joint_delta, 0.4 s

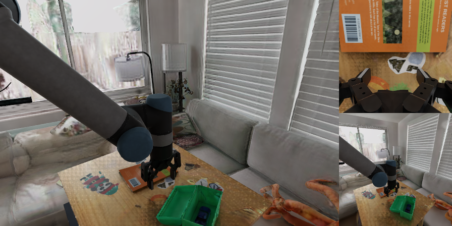R joints -191 -64 110 -137 -90 254, 572 26 27, 0 0 -100, 100 8 0, 80. Camera 322 -485 488, 45 82 -35, 87 -49 -2

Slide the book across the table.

R534517504480500531501
